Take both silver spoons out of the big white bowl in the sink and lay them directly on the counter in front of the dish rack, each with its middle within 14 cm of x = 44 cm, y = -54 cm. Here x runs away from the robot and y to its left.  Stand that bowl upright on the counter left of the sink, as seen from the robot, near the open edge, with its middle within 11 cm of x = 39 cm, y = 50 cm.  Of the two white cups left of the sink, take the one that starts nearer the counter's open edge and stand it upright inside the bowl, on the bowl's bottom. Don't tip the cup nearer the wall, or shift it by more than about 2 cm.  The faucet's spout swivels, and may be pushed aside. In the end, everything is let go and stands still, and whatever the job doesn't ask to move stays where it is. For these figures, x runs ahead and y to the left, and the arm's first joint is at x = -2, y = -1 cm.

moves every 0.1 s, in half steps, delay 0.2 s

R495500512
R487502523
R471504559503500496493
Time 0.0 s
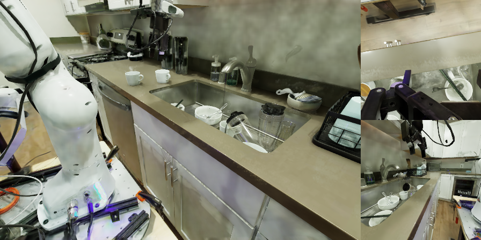C530 R472535440482598490450499586088e419455347

R457506592505502493493
R441506633507504492487
R429506658507504492493
R425506674508504493487
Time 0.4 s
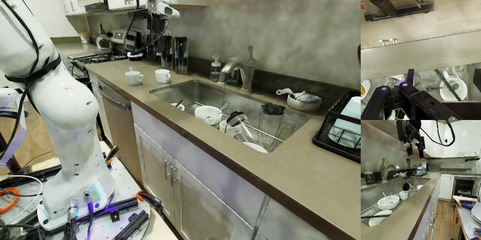C530 R468536446485598491448500586080e420455349

R426508680507504492493
R431510682509504491487
R435510684508504489492
R434510687507506492487
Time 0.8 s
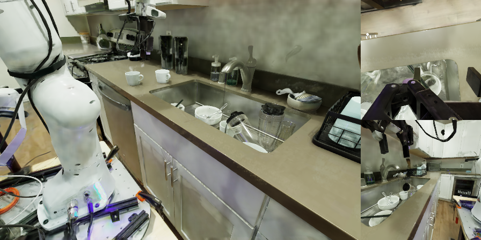C530 R454538469490599495448499586065e425456359

R432510688507506492492
R432510691507506492487
R431512693508506493492
R439510675508506493490
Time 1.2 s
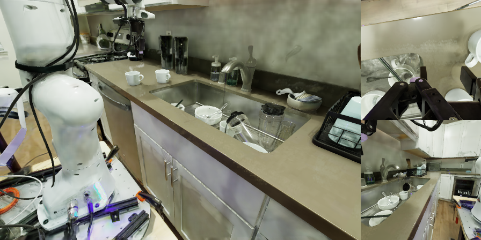C530 R442539493496600499448499586050e433460374

R448510654504506495500
R472504602501506497500
R493500561
R507494530
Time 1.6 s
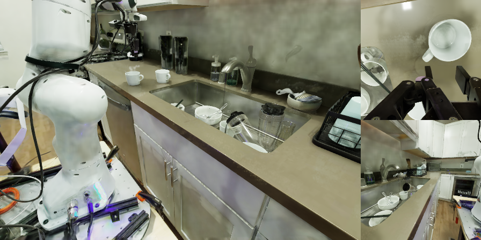C530 R432542515500600504448497586038e438469392

R514490513
R512488505
R508490502
R505494502
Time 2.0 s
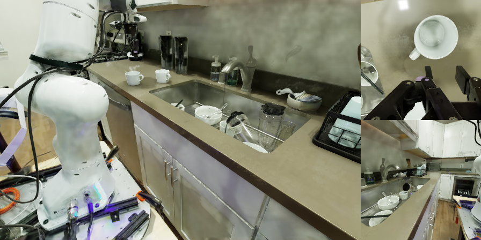C530 R431543521499600504449496586038e439474398

hold
R501504502
R501504502
hold
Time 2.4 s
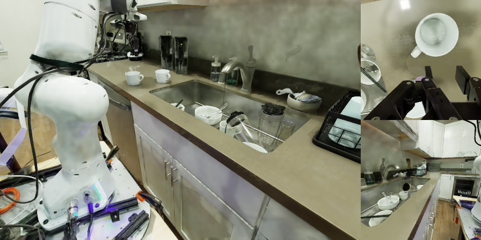C530 R431541521500600503450497587038e439475399

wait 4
R499510489501500502500
R498522483504500503500
R491556464506500506500
R488584445509500509500
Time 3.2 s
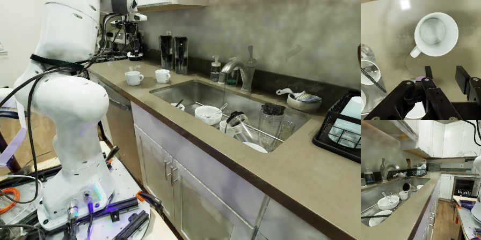C530 R432542521500600503451498587038e439475399

R487606432512500509500
R489616422512500509500
R491614430510498506500
R495610441507498505500
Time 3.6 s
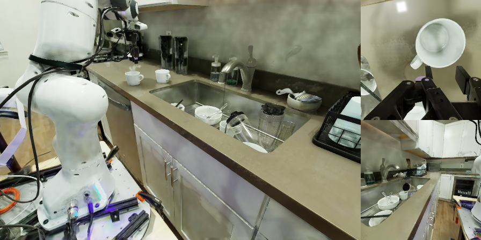C530 R430554519497600506452494587038e439473396

R496584456506496503500
R497562470506498503500
R500532479506498503500
R501512486505498502500
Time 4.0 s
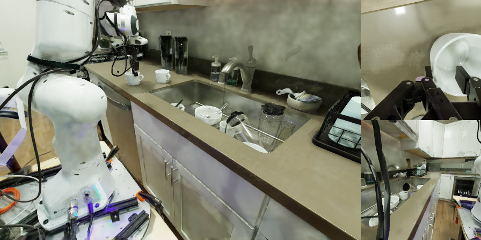C530 R429570513496600507452492587038e440471393

R503502489505498502500
R503500489505498502500
R503500489505498502500
R503500489505498502500
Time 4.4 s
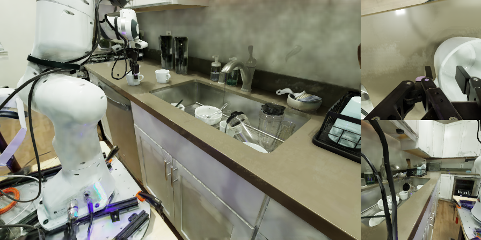C530 R429572512495600507451492587038e440471393

R502498487504498503462
R500496488504498503462
R497496490501498502465
R494496494501500502475
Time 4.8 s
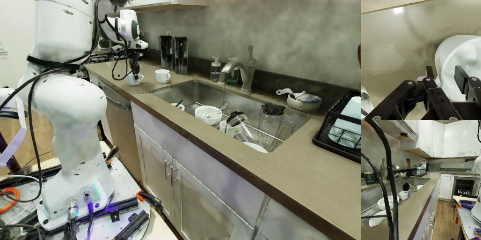C530 R430573512495599509451490587030e440470392

R493498499500500500484
R496500500500500500493
R497484504500500500493
R500470504500500500493
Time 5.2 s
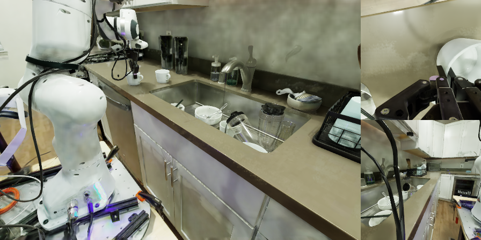C530 R429572510495599509451489586007e439469390

R520448487
R543428467
R575436438
R598454412
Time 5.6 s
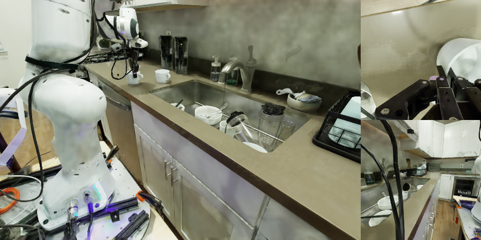C530 R429571510494599510451488586007e439468390

R605478396
R605494392
R579520415
R554540441
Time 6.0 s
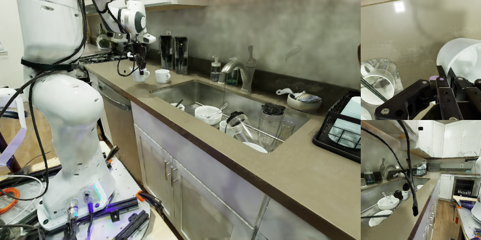C530 R442564502494599511451488586007e438463381

R525544470
R507540492
R500520504
R501504511
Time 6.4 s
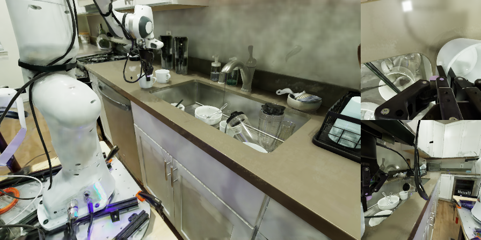C530 R452571490494599508451490587007e437461375

R501500511
R501500511
R500500509
R500500509
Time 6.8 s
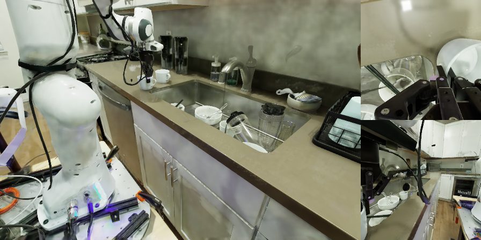C530 R452572489495599509451489587007e437461374

R500500509
R500500509
R500500509
R500500509
R500500509
R501500506
R501498506
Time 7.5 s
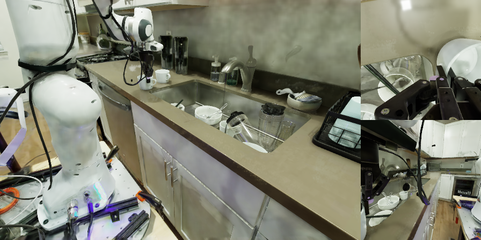C530 R452572490495599510451489586007e437461375

R501498506
R502498504
hold
hold
hold
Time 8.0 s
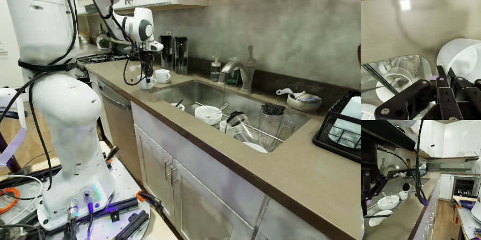C530 R452572491494599510451489586007e437461375

hold
hold
R501498497498500501535
R501498497498500501535
R501498497498500501533
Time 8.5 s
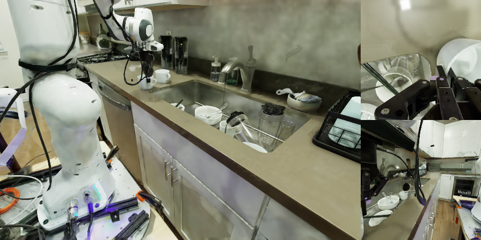C530 R452572491495599510450489586008e438461375

R499502494498500501524
R498490492498500501515
R499478494498500501506
R500438496
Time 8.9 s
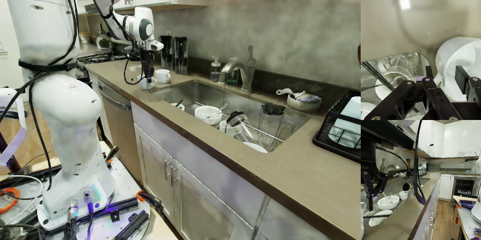C530 R453572491495599510451489586040e437461375

R502402495
R546392488500504491506
R591398482499508482506
R638442477498510476510
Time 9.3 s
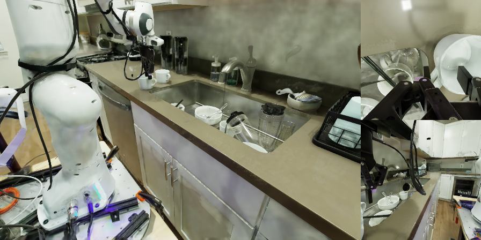C530 R454565492495599509450490586044e437461374

R666484475496512472506
R675524479495512471506
R674548484496512472500
R668564499497512474500
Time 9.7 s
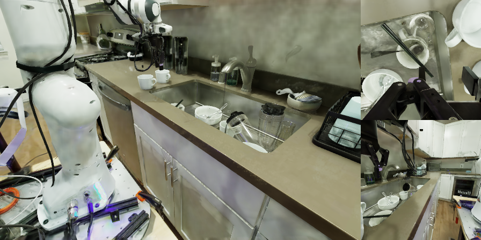C530 R474555488508599508453497588055e437460371

R665572509500512475500
R664576515503512476500
R663578518504510477500
R663578518505510477500
